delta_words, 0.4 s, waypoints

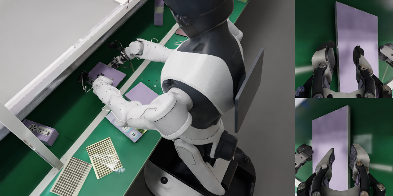R -244 1125 1008, -77 63 -1, 45 57 69, 32. L -314 1129 896, -31 64 71, 44 -56 70, 33. Camera 1148, 0 83 56, 100 0 0

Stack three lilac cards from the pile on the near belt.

R left 6 down 5 near 7 tipnear 1 ccw 1 close 1 L right 1 down 4 away 7 tipaway 1 close 1
